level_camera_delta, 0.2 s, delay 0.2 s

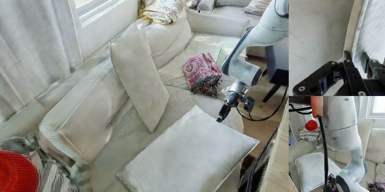R 347 748 565, -59 48 -65, -36 -88 -33, 23. Camera 845, -4 69 72, 100 5 0

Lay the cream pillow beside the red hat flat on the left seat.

R498497501499499501477
